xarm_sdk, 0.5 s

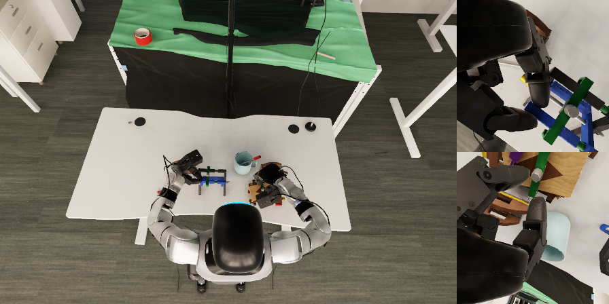R 296 -139 96, 2 0 -100, 66 76 1, 22, tips 3 68 130, 2 99 126, -44 44 62. L 310 129 112, -39 -63 -67, -86 0 51, 13, tips 18 -72 127, 17 -87 130, -33 -36 59. Camera -133 37 1129, 50 -3 -87, -1 -100 2
right.set_servo_cartesian([295.5, -139.2, 95.9, 179.5, 0.8, 139.0])
right.set_gripper_position(189)
right.move_thumb(3.5, 67.9, 130.3)
right.move_index(1.8, 98.7, 125.6)
right.move_middle(-43.6, 44.5, 62.1)
left.set_servo_cartesian([310.3, 129.0, 112.3, 142.7, -33.3, -67.5])
left.set_gripper_position(109)
left.move_thumb(17.6, -71.6, 127.5)
left.move_index(17.3, -87.1, 129.8)
left.move_middle(-32.8, -36.5, 59.0)

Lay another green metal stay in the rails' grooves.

right.set_servo_cartesian([295.2, -143.4, 95.6, 179.5, 0.4, 138.3])
right.set_gripper_position(240)
right.move_thumb(3.5, 68.5, 130.2)
right.move_index(2.0, 97.9, 125.3)
left.set_servo_cartesian([310.2, 128.9, 112.3, 142.7, -33.3, -67.7])
left.set_gripper_position(0)
left.move_thumb(17.7, -72.3, 127.1)
left.move_index(17.2, -87.5, 130.0)
